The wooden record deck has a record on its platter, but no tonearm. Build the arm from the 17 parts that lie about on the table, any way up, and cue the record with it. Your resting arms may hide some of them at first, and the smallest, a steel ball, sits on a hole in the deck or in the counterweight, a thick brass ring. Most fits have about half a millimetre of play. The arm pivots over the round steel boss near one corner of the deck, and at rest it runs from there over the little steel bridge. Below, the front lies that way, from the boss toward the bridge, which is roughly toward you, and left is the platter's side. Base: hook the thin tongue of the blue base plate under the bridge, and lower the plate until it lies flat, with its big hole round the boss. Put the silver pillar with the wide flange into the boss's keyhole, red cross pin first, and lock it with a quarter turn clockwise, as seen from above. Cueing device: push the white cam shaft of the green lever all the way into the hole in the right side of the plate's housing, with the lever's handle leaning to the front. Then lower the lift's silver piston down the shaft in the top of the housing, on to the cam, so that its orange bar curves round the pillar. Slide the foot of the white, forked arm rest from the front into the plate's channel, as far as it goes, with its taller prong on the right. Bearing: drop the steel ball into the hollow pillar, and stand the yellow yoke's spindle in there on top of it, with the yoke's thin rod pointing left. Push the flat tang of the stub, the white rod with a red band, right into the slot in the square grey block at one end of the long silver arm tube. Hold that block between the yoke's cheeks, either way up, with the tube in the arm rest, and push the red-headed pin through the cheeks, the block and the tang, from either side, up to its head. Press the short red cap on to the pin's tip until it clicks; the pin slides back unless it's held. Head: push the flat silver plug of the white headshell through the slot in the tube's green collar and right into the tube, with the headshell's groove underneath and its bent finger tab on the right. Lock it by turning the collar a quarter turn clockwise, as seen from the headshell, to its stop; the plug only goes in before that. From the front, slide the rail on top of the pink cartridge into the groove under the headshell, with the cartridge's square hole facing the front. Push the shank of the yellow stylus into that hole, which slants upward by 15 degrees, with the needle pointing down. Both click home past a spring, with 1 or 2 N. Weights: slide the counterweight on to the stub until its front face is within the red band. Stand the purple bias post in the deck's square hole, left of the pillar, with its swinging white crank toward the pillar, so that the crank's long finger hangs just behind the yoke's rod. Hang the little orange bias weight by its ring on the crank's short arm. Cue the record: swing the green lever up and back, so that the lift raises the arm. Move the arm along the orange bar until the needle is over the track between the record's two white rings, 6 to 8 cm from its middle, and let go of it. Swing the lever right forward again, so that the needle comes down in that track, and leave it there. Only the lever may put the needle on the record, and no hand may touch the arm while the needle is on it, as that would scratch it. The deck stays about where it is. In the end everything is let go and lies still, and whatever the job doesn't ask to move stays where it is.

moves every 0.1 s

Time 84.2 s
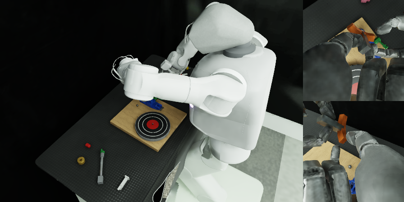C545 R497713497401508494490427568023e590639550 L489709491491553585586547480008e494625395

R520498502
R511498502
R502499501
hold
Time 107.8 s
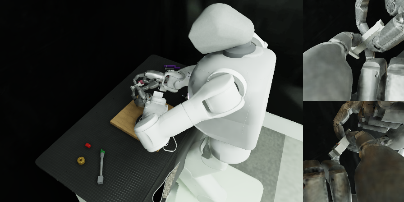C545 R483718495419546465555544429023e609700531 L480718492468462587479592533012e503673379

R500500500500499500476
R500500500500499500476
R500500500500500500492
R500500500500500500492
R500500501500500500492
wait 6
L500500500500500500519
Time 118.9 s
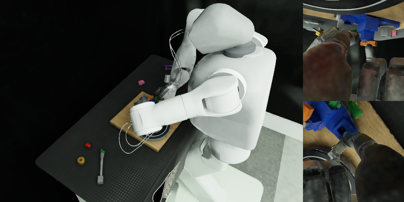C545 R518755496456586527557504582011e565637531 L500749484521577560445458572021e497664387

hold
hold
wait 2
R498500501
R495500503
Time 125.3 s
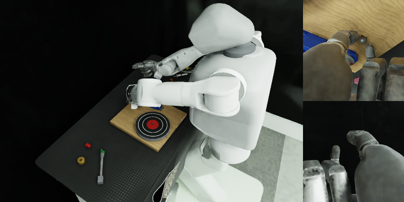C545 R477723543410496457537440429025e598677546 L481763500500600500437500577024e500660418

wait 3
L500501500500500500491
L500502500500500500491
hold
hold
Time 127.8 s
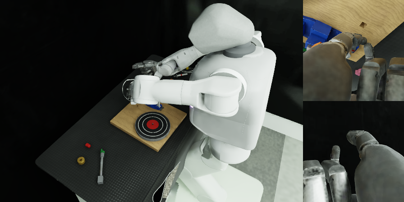C545 R477723543410496457537440429025e598677546 L482754501500600500439500579009e498653417

L512492519502516500494
L517488525501523500494
L522487526499529500494
L519490519499525500494
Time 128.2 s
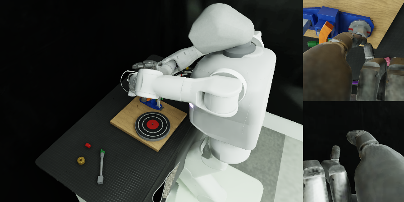C545 R477723543410496457537440429025e598677546 L489749510500600501470499596009e500652423

L514494512498519500494
L507506505498510500494
L503515502
L501511499
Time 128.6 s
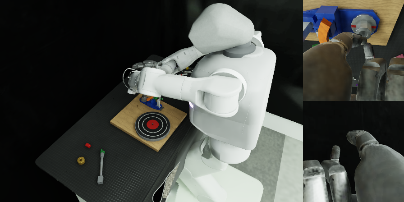C545 R477723543410496457537440429025e598677546 L492752512500600499483501599009e503654427

L501503500
hold
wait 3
L500502500
L500505500501500501494
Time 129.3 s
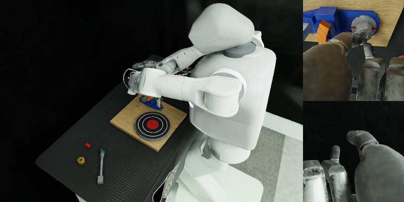C545 R477723543410496457537440429025e598677546 L492753512500600499483501599009e503655428

L500506500
L500506500
L500504500
hold
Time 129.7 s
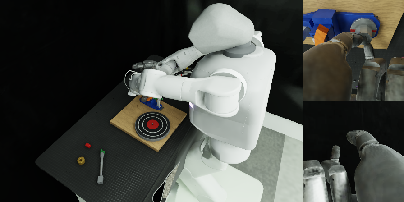C545 R477723543410496457537440429025e598677546 L492755512500600500483500599009e504656428

hold
hold
L500500500500501500521
L500500500500501500521
L500500500500500500512
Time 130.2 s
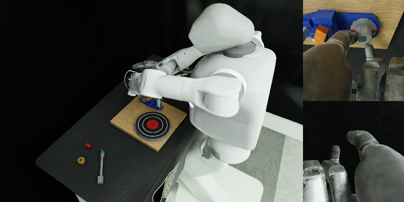C545 R477723543410496457537440429025e598677546 L492755512500600500484500599023e504656428

hold
hold
hold
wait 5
R513503504503497499508 L500493500
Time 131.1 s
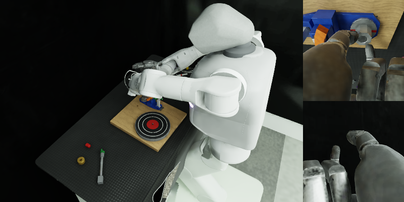C545 R478723543410496456537440429027e599676547 L492754512500600500484500599024e504656428

R527507508506494498508 L500486500
R543511515508491496500 L498481495501501501500
R554514517510488494500 L498480489
R561516520511488491500 L495484471501503500500
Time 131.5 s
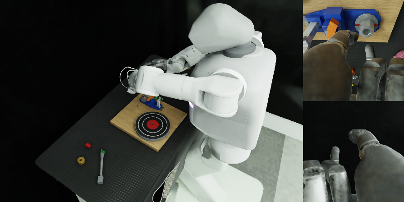C545 R498729547419510443544446428032e612670552 L492747508499600501486499599024e500649423

R564517521510488489500 L493488455500504500500
R565517522508489488500 L491490454
R564516521507490487500 L492491458500497500500
R564516521506491486500 L494493469500496500500
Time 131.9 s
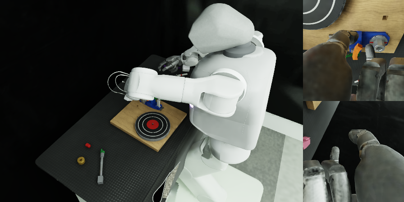C545 R526737555434532432547446430032e629661554 L490743490500600500487500599024e494640409

R564516521505491485500 L495495478500496500500
R564516520503492483500 L498497490
R564517520501493482500 L499499498
R564517520499494482500
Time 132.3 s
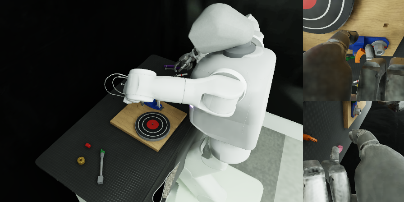C545 R554744563454548426540436434032e641656552 L489742486500600500484500599024e493638405

R564516519498495481500
R564516519497496481500
R564517519495497481500
R558516517494498482500
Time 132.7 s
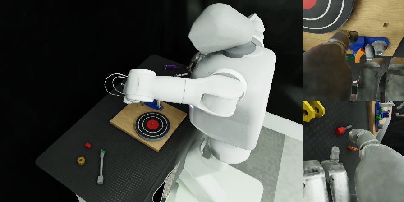C545 R582752571473554420523423440032e645655551 L489742486500600500484500599024e493638405

R553514515494499483500
R530513501496499490500
R508512489498500497500
R501506493
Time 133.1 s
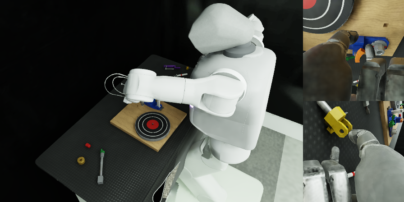C545 R593757571481553417513418444032e644656551 L489742486500600500484500599024e493638405

R501501499
hold
hold
R499505492
R497510484
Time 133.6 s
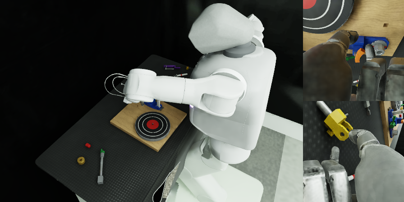C545 R592758569481553417513418444032e644656551 L489742486500600500484500599024e493638405

R497509486
R498506490
R499504492
R499504495
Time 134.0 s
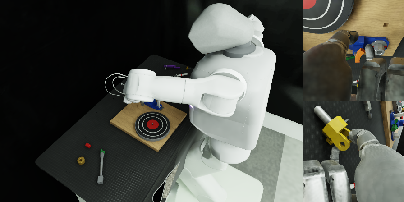C545 R591761565481553417513418445032e644656551 L489742486500600500484500599024e493638405

R500502498
hold
hold
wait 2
R500500500500499500467
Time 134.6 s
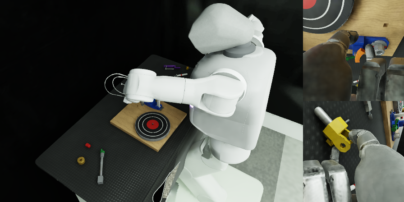C545 R591761564481553417513418445026e644656551 L489742486500600500484500599024e493638405

R500500500500499500467
R500500500500500500484
R500500500500500500484
R500500500500500500484
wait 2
R500496500
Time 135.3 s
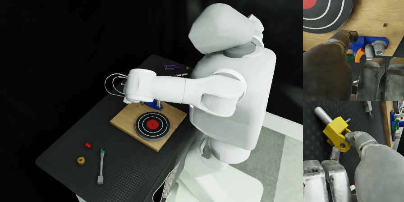C545 R591761564481553417514418445020e645656551 L489742486500600500484500599024e493638405

R500491500
R500485500
R500481500
R501482501
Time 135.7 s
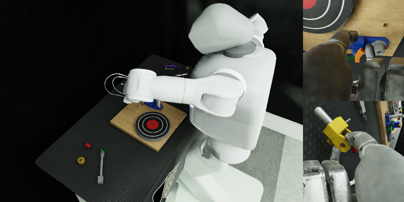C545 R591754564481553417514418445020e649654549 L489742486500600500484500599024e493638405

R501484501
R500491500
hold
hold
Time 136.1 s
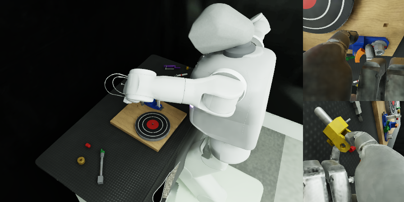C545 R591751564481553417514418445020e652653548 L489742486500600500484500599024e493638405

hold
R489498494502499503490
R478496489503498507490
R464494482504497511490
R453492476506496514490
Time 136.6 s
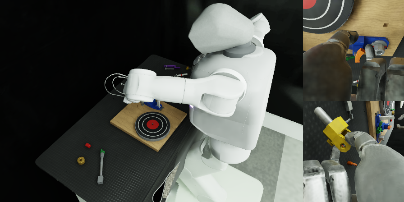C545 R579749558477555420526424441020e651653548 L489742486500600500484500599024e493638405

R447490473507495516490
R445489472507495517490
R444489471507495517490
R444490471508495516490
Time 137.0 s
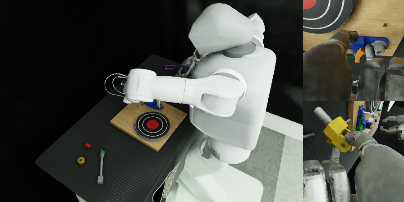C545 R555745546468557424547440435020e644655551 L489742486500600500484500599024e493638405

R444490471508495517490
R444490470507494517490
R444490469507494516490
R444490469507495517490
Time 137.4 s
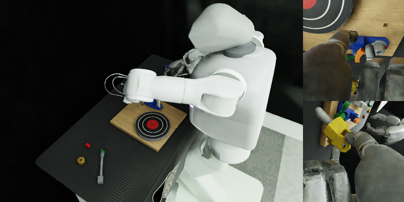C545 R530740534459557428565463434020e630659554 L489742486500600500484500599024e493638405

R443490469507494517490
R444490469507494517490
R446490470507495516490
R447491470507495515490
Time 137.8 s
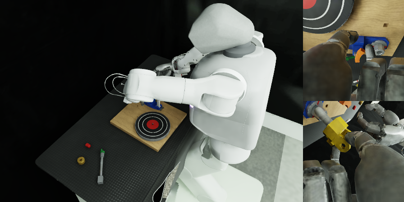C545 R506736522451554431576488436020e613666553 L489742486500600500484500599024e493638405

R458493476505496513490
R470496481503496509490
R485507490502498504490
R496516496
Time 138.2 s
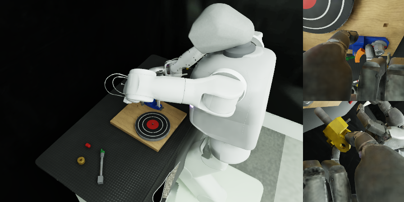C545 R495737516448551432579500439020e602671550 L489742486500600500484500599024e493638405

R501511499
R500502499
hold
hold
R500502500
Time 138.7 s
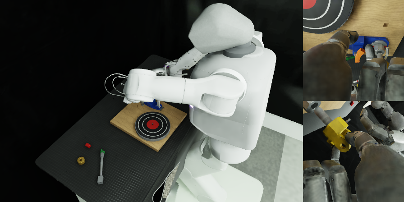C545 R495739516448551432579500439020e602672549 L489742486500600500484500599024e493638405

R501504500500499500490
R501503500
R500502500
R500503500
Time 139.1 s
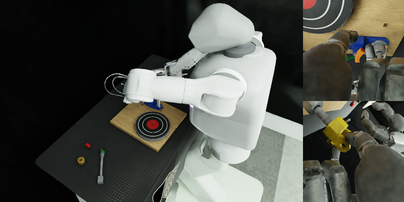C545 R495740517448551432580500440020e601673549 L489742486500600500484500599024e493638405

R500503500
R500503499
R500503499
hold
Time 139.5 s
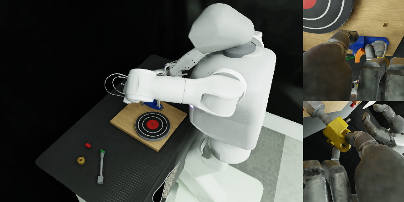C545 R495741516448551431580499440020e601673549 L489742486500600500484500599024e493638405

hold
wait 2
R500504500
R500508501499500501490
R500510500
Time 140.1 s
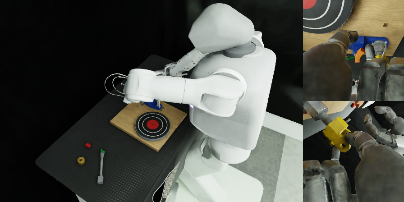C545 R495744517448550431580500440020e600675548 L489742486500600500484500599024e493638405

R500510500
R500509500
R500508499
R500506500
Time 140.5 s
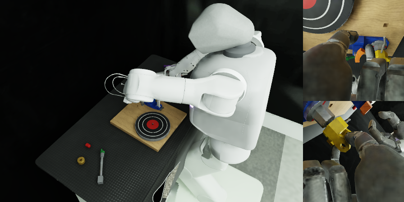C545 R495747517448550431580500440020e599677546 L489742486500600500484500599024e493638405

R500504500
hold
hold
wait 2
R500500500500500500519
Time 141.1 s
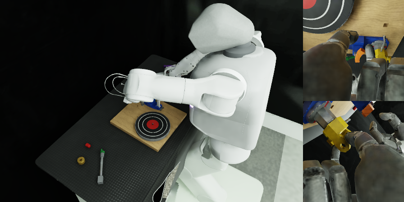C545 R495748517448550431580500440020e599678546 L489742486500600500484500599024e493638405

R500500500500500500519
R500500500500500500513
hold
hold
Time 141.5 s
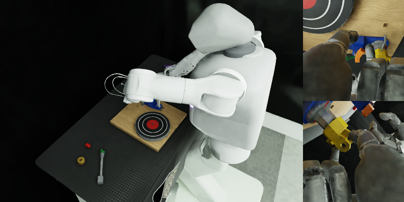C545 R495748517448550431580500440032e599677546 L489742486500600500484500599024e493638404

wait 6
R504496505 L494499487497495499500
R507493510 L488498474495490498500
R514490516 L480497457492483499500
R520488518 L476497446490478499500
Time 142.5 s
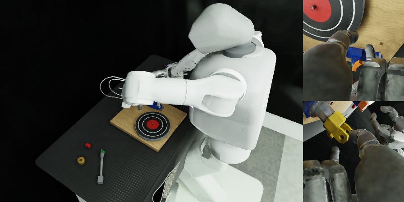C545 R500744521448550431580500440032e603675549 L483741472502599490465510593024e493635396

R520490516 L473496440489475500500
R519492512 L472495437487473501500
R511496506 L471495437487471502500
R502499502 L472495437487470503500
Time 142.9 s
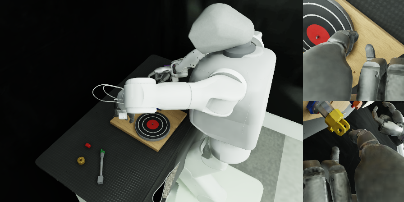C545 R506742525448550431580500439032e609671551 L470740445508596473430525567024e494630381

L472495437487470505500
Re505505499 L472496437487469506500
Re505505499 L475496441488470507500
R502502501 L477496446488472507500
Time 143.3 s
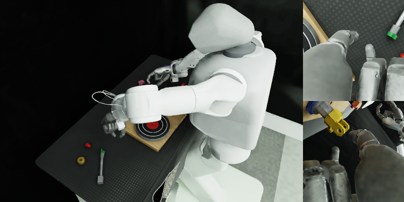C545 R506742525448550431580499440032e610672551 L459738418515591460406525523024e496628372

L483497460492479505500e501495499
L489499473495486504500e500493505
L493499488497493502500
L498500498
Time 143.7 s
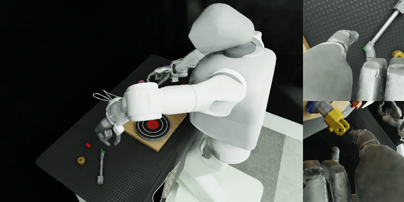C545 R506741525448550431580500440032e610672551 L454737408518588457403522504024e497627372

hold
hold
hold
L494508493503497501500
L488516485505494501500
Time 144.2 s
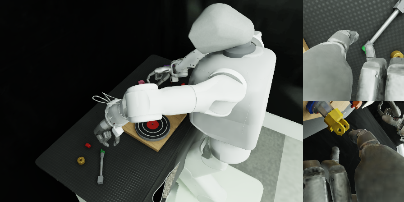C545 R506741525448550431580500440033e611672551 L452740407519590460402521502024e496628372

L480527474506491505500
L474535468508490510500e498519500
L475536468508493513500e498520502
L476533471506497515500
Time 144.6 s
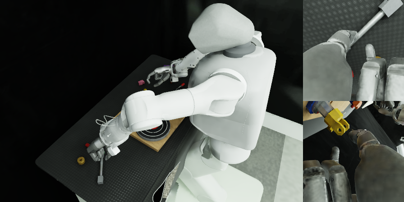C545 R506741525448550431580500440033e611672551 L441753394507596473400505492024e496636371

L488528479503499509500
L498523489
L500512497
L500503499
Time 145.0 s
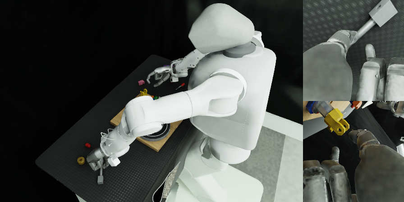C545 R506741525448550431580500440033e611672551 L439761390503597475400500492024e496643372

L499500500
Le499498505
hold
hold
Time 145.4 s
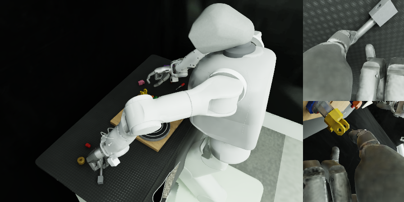C545 R506741525448550431580500440033e611672551 L439761390502597475400500492024e495643373

hold
hold
hold
hold
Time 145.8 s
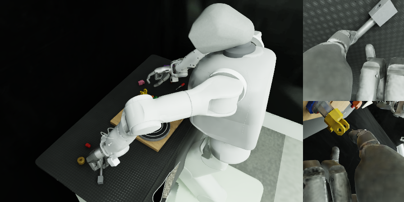C545 R506741525448550431580500440033e611672551 L439761390502597475400500492024e495643373

hold
L500509498500500501500
L501519495
L503518496
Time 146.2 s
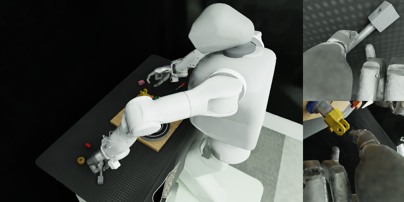C545 R506741525448550431580500440033e611672551 L439766388501597475400499492024e495646375

L502513497
L500508498e498505510
L501506499e498503511
L500503501
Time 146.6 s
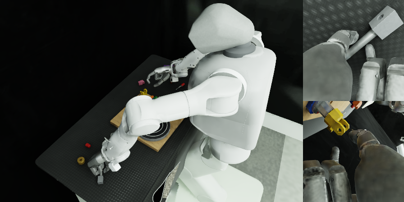C545 R506741525448550431580500440033e611672551 L439769388501597475400499492024e495649378

hold
hold
hold
L500500500499500500474
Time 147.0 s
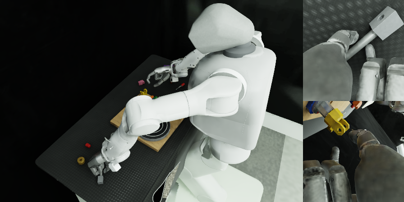C545 R506741525448550431580500440033e611672551 L439769388501597474400499492017e495649378

L500500500499500500474
L500500500500500500493
L500500499500500500493
L500500499500500500493
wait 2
L500495500
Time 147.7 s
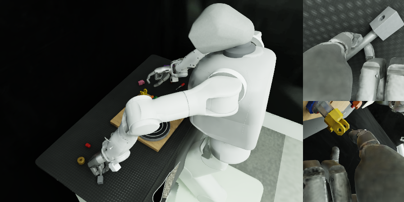C545 R506741525448550431580500440033e611672551 L440769388502597474400499492010e495648378

L500491500
L499485500
L500481500
L499481500e499481501
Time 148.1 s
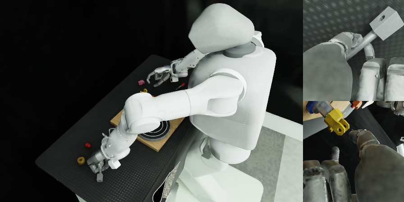C545 R506741525448550431580500440033e611672551 L440762387502597474400499492010e495643376

L499484500e499483504
L499491502
L499497500
L500500499
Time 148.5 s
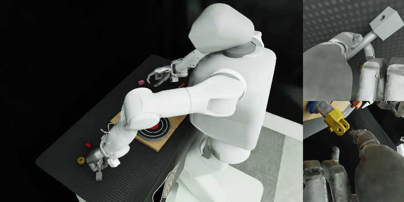C545 R506741525448550431580500440033e611672551 L439759388501597474400499492010e494639377

hold
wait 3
R509503510504500496491 L504496512505495500493
R517506520507501492491 L508492523509490500493
R527508534511503487500 L512487535515483500493
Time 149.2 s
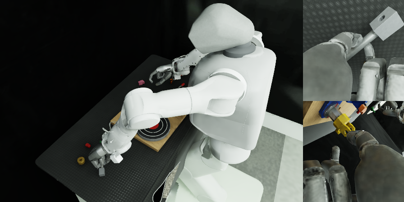C545 R510743529451557434579498439026e613670552 L441758392503598481401500484010e494638376

R535511543515503483500 L516483545520478500493
R539511550517505482500 L518481551521476499493e500487503
R542512552518506482500 L520480555522475497493e498488509
R542512552519507483500 L519479558522475496493
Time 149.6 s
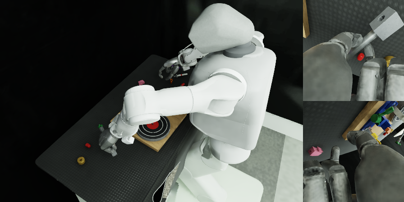C545 R529750552469586458573493432026e625660555 L451749418507598520416516448010e495633375

R542512551519509483500 L519480556521474495493
R542512550518510483500 L519480555519474493493
R542513550518510484500 L520480555518475492493e497499514
R538512545517509486500 L520479557518476491493
